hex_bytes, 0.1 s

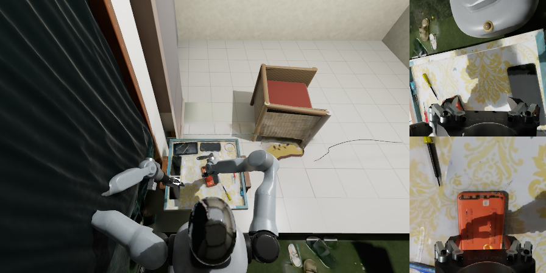R 50 1373 600, -7 97 24, -96 0 -29, 76. L -152 1240 467, 50 87 1, -85 49 16, 89. Camera 1390, 1 82 57, 100 -1 0

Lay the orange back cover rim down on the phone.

8008008007FA802809A7C8008008008008008001C8
